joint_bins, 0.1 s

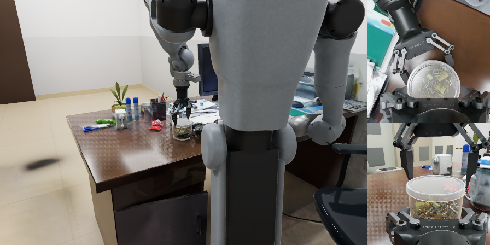R joints -62 79 -6 78 2 3 -37, 418 163 24, 34 91 -24, 94 -35 0, 90. L joints 132 73 -52 -102 -38 7 32, 416 155 71, 1 0 -100, -73 69 -1, 97. Camera -690 288 498, 93 -12 -36, -13 -99 0

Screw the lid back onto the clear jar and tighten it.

128 128 128 128 128 128 128 124 127 132 132 127 162 110 116 143
